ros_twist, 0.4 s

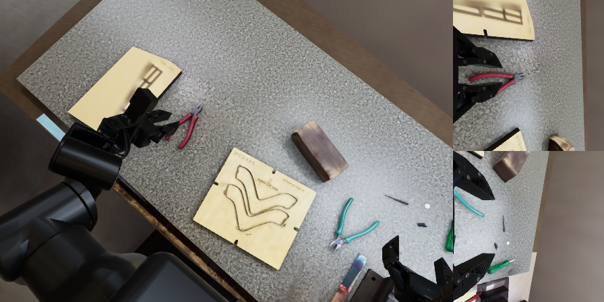R 482 -338 154, 78 21 -59, 28 -96 3, 103. L 296 350 69, 62 -3 -79, -5 -100 0, 31. Camera 204 34 930, 16 15 -98, 69 -72 0

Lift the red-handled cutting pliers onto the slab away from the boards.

right_twist: {linear: {x: 0.000, y: 0.000, z: 0.000}, angular: {x: 0.00, y: 0.00, z: 0.00}}
right_gripper: {position: 0.103}
left_twist: {linear: {x: 0.024, y: 0.000, z: -0.058}, angular: {x: 0.01, y: 0.00, z: -0.05}}
left_gripper: {position: 0.031}
